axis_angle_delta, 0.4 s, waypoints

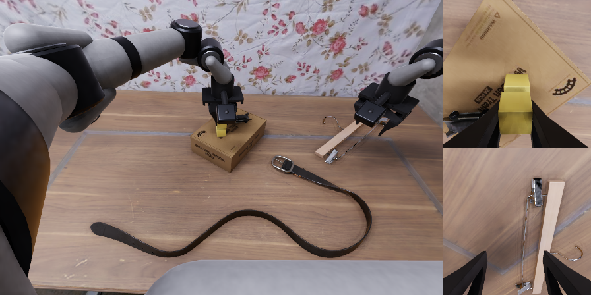R 495 -324 151, 6 -7 -100, 77 64 0, 54. L 554 54 114, 1 0 -100, -10 100 0, 25. Base. Camera 66 61 503, 70 -1 -71, 0 -100 2

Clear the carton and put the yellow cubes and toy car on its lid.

right position: 0.0 0.0 0.0; gripper: 5.4
left position: -0.1 0.0 -0.2; rotation: -0.29 0.95 0.14 0.3; gripper: 1.2
base: 0.0 0.0 0.0
